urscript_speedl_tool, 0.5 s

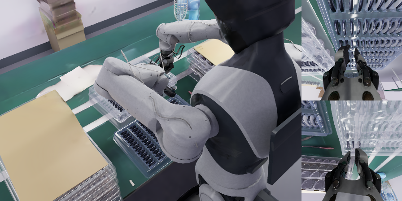R 80 940 1068, 0 100 0, -69 0 72, 13. L 17 987 800, 1 100 1, 63 0 -78, 12. Camera 1061, 0 74 67, 100 0 0

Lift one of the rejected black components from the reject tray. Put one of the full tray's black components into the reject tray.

speedl(in_tool([-0.005, 0.002, 0.055, 0.00, 0.00, 0.00]), a=5) # right
rq_move(230) # right
speedl(in_tool([0.003, 0.001, 0.051, 0.00, 0.00, 0.00]), a=5) # left
rq_move(230) # left
